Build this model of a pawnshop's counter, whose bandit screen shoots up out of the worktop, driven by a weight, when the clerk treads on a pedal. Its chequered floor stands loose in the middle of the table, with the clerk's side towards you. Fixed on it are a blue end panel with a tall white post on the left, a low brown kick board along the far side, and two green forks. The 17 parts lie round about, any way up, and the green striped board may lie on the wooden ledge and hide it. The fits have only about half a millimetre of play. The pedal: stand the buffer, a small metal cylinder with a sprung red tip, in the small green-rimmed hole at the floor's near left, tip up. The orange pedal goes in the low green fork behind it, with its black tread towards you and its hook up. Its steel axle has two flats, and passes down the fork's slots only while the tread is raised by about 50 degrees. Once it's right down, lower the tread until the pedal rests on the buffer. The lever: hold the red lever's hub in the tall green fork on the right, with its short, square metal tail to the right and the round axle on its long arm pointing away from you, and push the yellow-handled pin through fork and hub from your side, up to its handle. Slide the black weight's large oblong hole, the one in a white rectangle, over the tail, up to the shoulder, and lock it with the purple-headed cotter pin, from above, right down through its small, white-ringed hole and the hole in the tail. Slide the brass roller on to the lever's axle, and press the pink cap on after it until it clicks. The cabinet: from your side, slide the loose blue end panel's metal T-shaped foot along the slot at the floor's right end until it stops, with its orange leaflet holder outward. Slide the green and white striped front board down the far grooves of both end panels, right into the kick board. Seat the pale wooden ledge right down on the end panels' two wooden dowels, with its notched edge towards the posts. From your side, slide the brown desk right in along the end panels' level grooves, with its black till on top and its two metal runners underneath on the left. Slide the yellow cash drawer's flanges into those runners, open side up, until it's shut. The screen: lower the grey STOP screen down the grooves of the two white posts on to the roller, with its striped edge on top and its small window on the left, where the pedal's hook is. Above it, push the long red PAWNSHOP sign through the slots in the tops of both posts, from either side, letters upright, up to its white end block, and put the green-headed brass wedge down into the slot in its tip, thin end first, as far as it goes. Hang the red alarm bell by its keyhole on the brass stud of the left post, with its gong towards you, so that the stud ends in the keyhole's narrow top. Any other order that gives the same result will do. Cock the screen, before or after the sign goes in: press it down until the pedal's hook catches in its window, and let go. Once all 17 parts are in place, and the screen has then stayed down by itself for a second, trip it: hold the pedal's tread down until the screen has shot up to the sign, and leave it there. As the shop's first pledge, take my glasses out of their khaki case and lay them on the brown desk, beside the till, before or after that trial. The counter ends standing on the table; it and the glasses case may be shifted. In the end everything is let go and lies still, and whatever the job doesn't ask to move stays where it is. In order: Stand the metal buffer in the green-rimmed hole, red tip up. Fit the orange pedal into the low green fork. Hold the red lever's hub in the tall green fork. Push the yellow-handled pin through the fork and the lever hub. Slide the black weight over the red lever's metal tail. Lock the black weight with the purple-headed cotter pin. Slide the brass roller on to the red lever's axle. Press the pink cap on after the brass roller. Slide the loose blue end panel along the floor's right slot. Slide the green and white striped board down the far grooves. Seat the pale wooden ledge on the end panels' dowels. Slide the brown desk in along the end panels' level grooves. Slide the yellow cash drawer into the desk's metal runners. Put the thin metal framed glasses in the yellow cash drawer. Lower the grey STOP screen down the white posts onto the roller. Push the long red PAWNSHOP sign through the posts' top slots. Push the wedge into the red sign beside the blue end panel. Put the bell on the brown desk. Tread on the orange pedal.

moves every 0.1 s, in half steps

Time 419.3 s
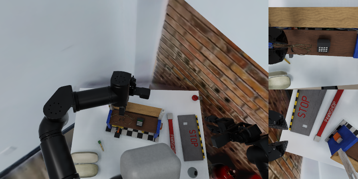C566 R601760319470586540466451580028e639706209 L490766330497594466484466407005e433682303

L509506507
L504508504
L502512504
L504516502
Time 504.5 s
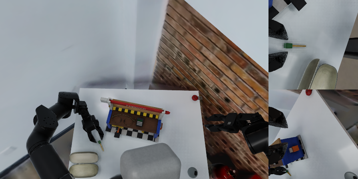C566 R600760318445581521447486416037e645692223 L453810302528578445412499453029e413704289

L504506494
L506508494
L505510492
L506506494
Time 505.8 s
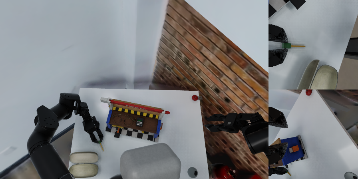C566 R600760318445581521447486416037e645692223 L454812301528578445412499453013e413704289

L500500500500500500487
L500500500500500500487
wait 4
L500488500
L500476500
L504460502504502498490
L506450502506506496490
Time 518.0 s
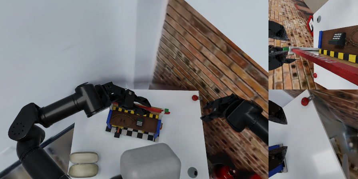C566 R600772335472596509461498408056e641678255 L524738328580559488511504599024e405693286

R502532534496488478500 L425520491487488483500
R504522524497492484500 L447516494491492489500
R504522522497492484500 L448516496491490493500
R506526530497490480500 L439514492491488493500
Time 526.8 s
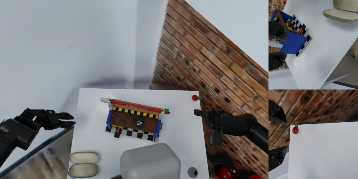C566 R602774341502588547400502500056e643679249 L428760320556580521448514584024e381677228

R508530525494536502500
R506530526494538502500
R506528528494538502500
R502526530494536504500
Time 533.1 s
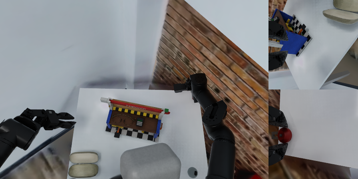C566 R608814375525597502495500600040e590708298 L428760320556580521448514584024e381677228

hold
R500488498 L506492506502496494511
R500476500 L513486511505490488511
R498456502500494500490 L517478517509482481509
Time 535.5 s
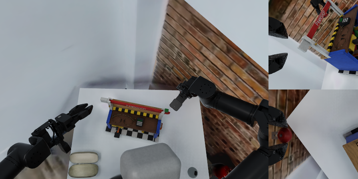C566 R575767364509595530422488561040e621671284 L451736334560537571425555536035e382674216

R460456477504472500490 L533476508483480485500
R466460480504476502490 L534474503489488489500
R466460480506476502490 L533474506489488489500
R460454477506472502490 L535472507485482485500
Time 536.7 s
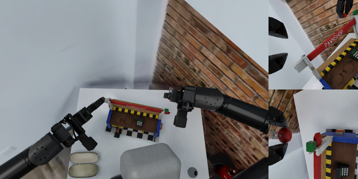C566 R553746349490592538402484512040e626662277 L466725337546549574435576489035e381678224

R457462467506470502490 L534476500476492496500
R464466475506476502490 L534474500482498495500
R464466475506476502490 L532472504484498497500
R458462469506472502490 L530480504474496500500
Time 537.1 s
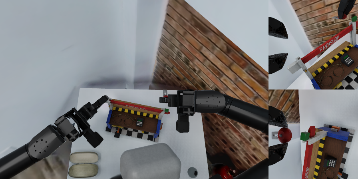C566 R544740341481591537402483490040e626659275 L472722336543563565438573470035e381681234

R462466473506478500490 L532476504482498499500
R462468473506476500490 L531472506482498497500
R455466461506468500490 L534478500472496498500
R466470470504476502490 L528476504482498497500
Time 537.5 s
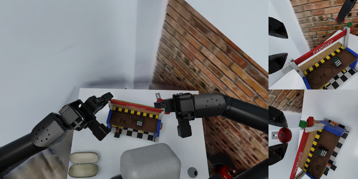C566 R536733335474590536405484472040e625656275 L478719336542573554439567456035e383684249

R466474468504476502490 L532476504482498497500
R459474457506470502490 L532480500470496500500
R467478466506476500490 L532478502480498497500
R467480464506476500490 L530476504482498497500
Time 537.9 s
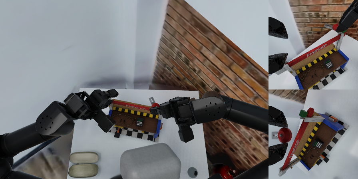C566 R529729327467589533412484455040e624654274 L483717335541581542441558444035e387685262

R461478455506470502490 L532480500472496500500
R467482462504476502490 L530478504480498497500e535510564
R467482464504476500490e488478499 L532480500478498498500e539510561
R461480455506470500490e484474499 L534486494468498500500
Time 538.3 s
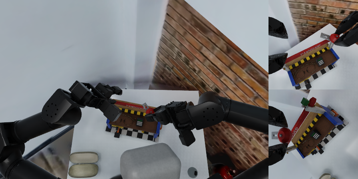C566 R522726319461587528422485439040e622651275 L488714334540588526443546432035e394686274

R474484468506480500490 L528486498480500499500
R480488477504486502490 L526488496480502501500
R476488474504482502490 L527492488468504504500
R483490481502486500490 L537490487462506505500
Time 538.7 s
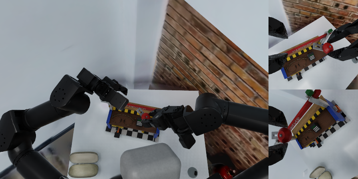C566 R517724313457587526431486429040e621649275 L493712332538592507440530426035e402684284

R494496494 L535492487462506505500
L535492485464506505500e551464542
L535494485464506507500e551460538
L529492488465506509500
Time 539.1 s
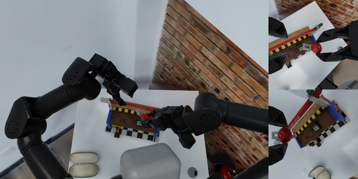C566 R517723313457587525431487429040e620648275 L499711329534592481436507423035e412679293

L531496486464508507500
L522496492478504504500
L518502493484504501500e521470509
L515502489484504501500e516466505
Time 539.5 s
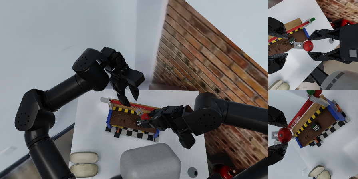C566 R517723313457587525431487429040e620648275 L503710326532588465433495426035e420676297

L512506495488502505500
L512506493490502505500
L509506491492502503500
L507506491e504474498
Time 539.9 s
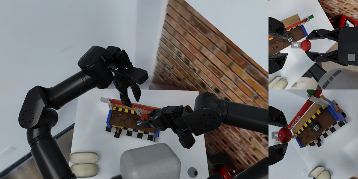C566 R517723313457587525431487429040e620648275 L506712325529586458432488427035e423674298

L507508491494500500500e502468496
L502508498
L502508500
L504502498
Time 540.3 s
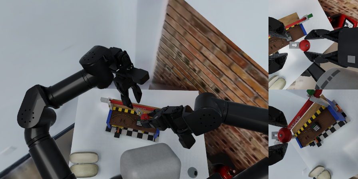C566 R517723313457587525431487429040e620648275 L506713324529585457433486427035e423671298

L502500496
hold
hold
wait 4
L506510496
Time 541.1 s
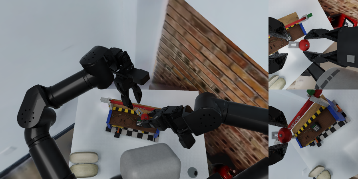C566 R517723313457587525431487429040e620648275 L507713324529585457433486427035e423671298

L511522491
L507518491498502500500
L505516492
L507516491e498482494
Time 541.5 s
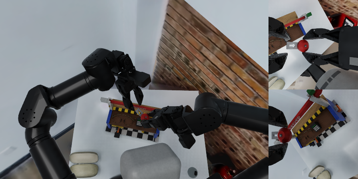C566 R517723313457587525431487429040e620648275 L509716322529585456432486428035e423671298

L507518491e496478494
L500514496
L502512496502500500500
L504512494
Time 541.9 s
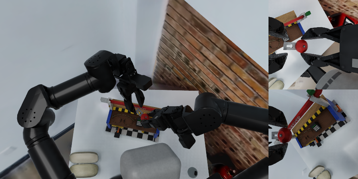C566 R517723313457587525431487429040e620648275 L510719321529585457432486428035e423669297

L502512494
L502512494e498488496
L500508496e500486496
L496502500
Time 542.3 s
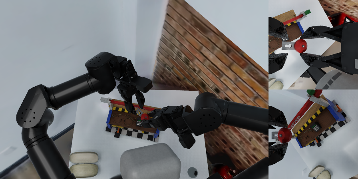C566 R517723313457587525431487429040e620648275 L510721320529585457432486428035e423668297

hold
hold
hold
L500500500500500498464
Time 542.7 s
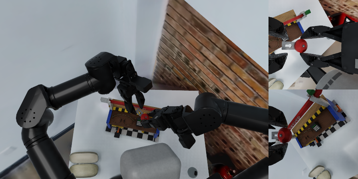C566 R517723313457587525431487429040e620648275 L510721320529585457432486428035e423668297

L500500500500500500464
L500500500500500500473
L500500500500500500479
L500502500500500500479
L500502500500500500479
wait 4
R502498500500500500517
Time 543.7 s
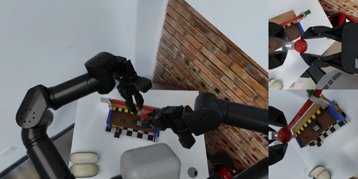C566 R517723313457587525431487428040e620648275 L510721320530585457432487428021e422668297

R500498500500500500517
R500498500500500500516
R500500500500500500508
hold
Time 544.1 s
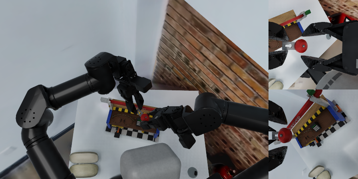C566 R517723313457587525431487428056e620648275 L510721320530585457432487428021e422668297

hold
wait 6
R506488496
R512478493
R524466494
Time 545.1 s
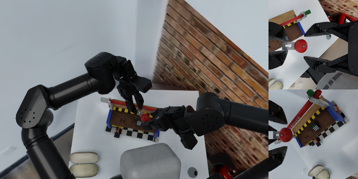C566 R519721311457587525432487428056e622648273 L510721320530585457432487428021e422668297

R534462494
R550476496502500502500 L488500501506506502490
R562492499502498504500 L476502502512510503490e487478487
R566514501502496504500 L468504502518512505490e479474482
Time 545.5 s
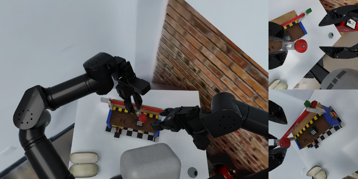C566 R529718311456586525433487427056e629652266 L507721321527588460429490430021e420666295

R565528505 L462506505521514507490
R560534504500496502500 L464506505518514505490
R558536504 L464504503518512505490
R559536506500496504500 L464504503521512507490
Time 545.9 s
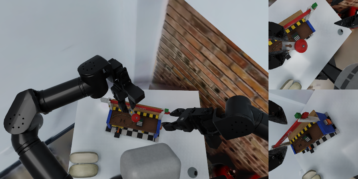C566 R542724312454585525435487425056e637661259 L500722322520594471423497436021e416664292

R560538504 L464504503521514507490
R536524501 L478504500512510503490
R536524501500498502500 L478506502512508503490
R550532504502494502500 L470508504518512505490e478486478
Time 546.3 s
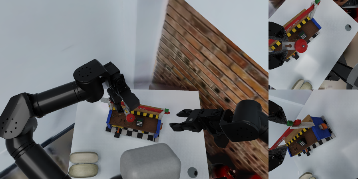C566 R551730313452584525437487423056e641669252 L494723322515597481419501442021e411663288

R563540505500496502500 L464508503520514505490e474484472
R560538504500496504500 L464510505521514507490
R560538504 L466514504521514507490
R560540502500498502500 L466516504520514505490
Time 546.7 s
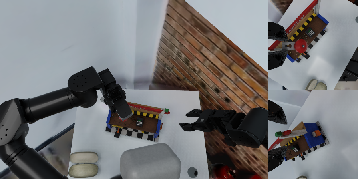C566 R563736315450583524439487421056e644676243 L488725324510599493414505450021e407661284

R560542502498496502500 L466516504520514505490
R560542502498496504500 L468518504520514505490
R560542502500496504500 L470518502520516505490
R560544500 L470520502518514505490
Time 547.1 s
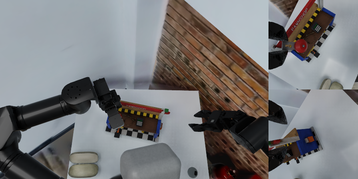C566 R577745317448582524443487419056e646684233 L481729325507599509408510462021e400664278

R560544500498496502500 L470520504518514505490
R562544501 L470520504520514505490
R562546501498498502500 L472524504520516505490
R562546501498496504500 L474526504523516506490
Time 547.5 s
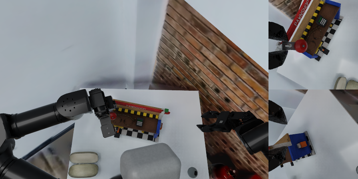C566 R587751318447582523445487417056e646688227 L476732327505597522405511472021e395666273

R556542500 L476526502518514505490
R552538498498498502500e497518486 L478532500520516505490
R550534500e497516490 L472540506527520506490
R532522502 L476546502529522508490
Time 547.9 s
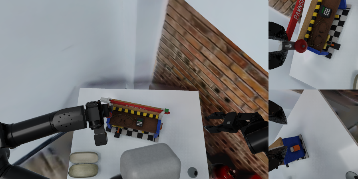C566 R599759319445581521448486416056e645691224 L470739330505591542401511488021e390673265

R510510499 L480548501527520508490
R498504496 L494550498527522508490
R500502496 L500550498527522508490
L508550495525520506490
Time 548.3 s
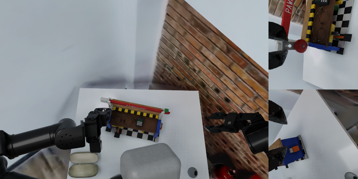C566 R600760319445581521447486416056e645691223 L468747332508580560400505505021e386679259

L510546497520516505490
L510536495512512503490
L508526499508508503490
L507518508508506501490
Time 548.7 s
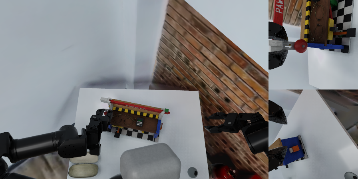C566 R600760318445581521447486416056e645691223 L470752333511573568401502514021e385683258

L508516505506506502490e500516502
L504514506506506502490
L503508510
L501506512
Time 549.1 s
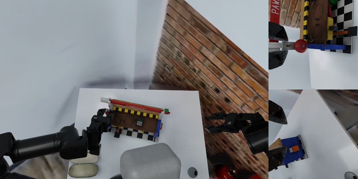C566 R600760318445581521447486416056e645691223 L471755334513571569401501517021e385685258

L503502516
L505500514502502502490
L503500508
hold
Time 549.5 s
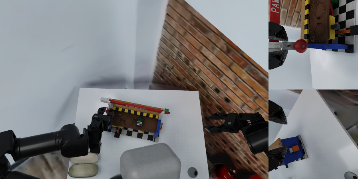C566 R600760318445581521447486416056e645691223 L471755336512570570402500517021e386685260

hold
hold
L502498506
L503498512
L503496510
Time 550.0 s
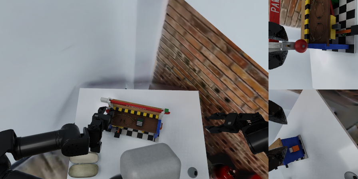C566 R600760318445581521447486416056e645691223 L471755337512571570402500518021e386685261

L503496508
L503498508
L503498510
L503498510
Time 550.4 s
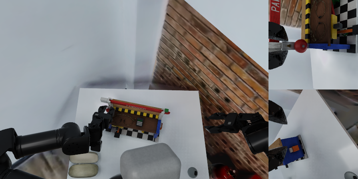C566 R600760318445581521447486416056e645691223 L472755338512571570402500518021e387685262

L503496510
L503496512
L503496510
L503496508
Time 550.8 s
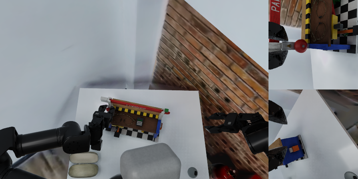C566 R600760318445581521447486416056e645691223 L472755339512571570402499518021e387684262

L500496504
L500496504
L502496504
L502496504
L500496504
L500496504
L500496504
L502496504
L502496504
L500496504
L500496504
L500496500500502498490
L500496494
L498496496500502500490
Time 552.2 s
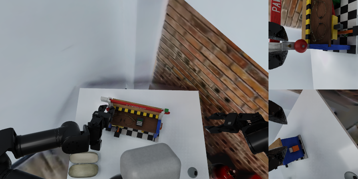C566 R600760318445581521447486416056e645691223 L472755339514571569402500519021e387684262

L500498498
L500498502
L500500504
hold
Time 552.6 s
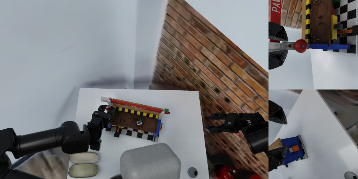C566 R600760318445581521447486416056e645691223 L472755339514571569402500519021e387684261

L502500504
L502500504
L502498506
L503498508
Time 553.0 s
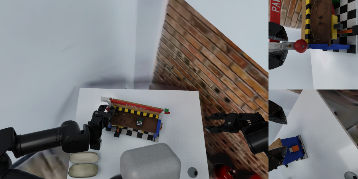C566 R600760318445581521447486416056e645691223 L472755339514571569402500519021e387684262

L503498512
L503498510
L502498506
L500496504
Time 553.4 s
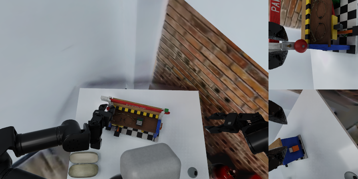C566 R600760318445581521447486416056e645691223 L472755340514571569402500519021e387684263

L500496504
L500496504
L500496504
L500496504
L500496504
L500496502
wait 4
L498498498502502498490
L498498494502504498490
L496502496
L498504498
